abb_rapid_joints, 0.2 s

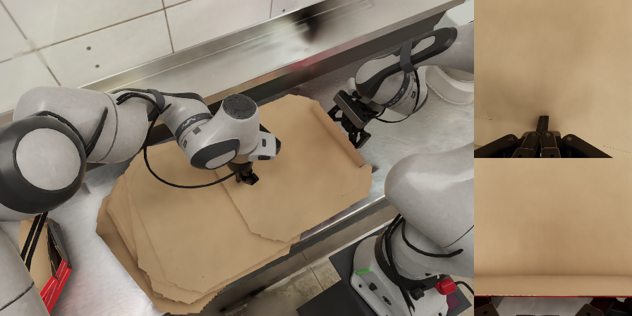R joints -71 49 31 -131 -8 154 -130, 389 -471 14, 1 48 -88, 100 3 2, 88. L joints -2 57 -45 -111 63 139 -13, 388 -129 62, 0 -1 -100, -96 -27 1, 0. Camera 6 75 988, 42 -22 -88, -45 -89 0
T_ROB_R: MoveAbsJ [-70.8,49.2,31.1,-130.7,-7.7,154.2,-130.5], vmax, fine, tool0;
T_ROB_R: g_MoveTo 87.8;
T_ROB_L: MoveAbsJ [-1.8,57.2,-45.4,-111.0,63.5,138.9,-13.3], vmax, fine, tool0;
T_ROB_L: g_MoveTo 0.0;

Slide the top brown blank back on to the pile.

T_ROB_R: MoveAbsJ [-66.0,45.0,29.9,-138.2,-8.0,162.1,-124.9], vmax, fine, tool0;
T_ROB_R: g_MoveTo 88.4;
T_ROB_L: MoveAbsJ [5.7,49.4,-46.2,-122.5,64.1,142.2,-13.3], vmax, fine, tool0;
T_ROB_L: g_MoveTo 28.8;
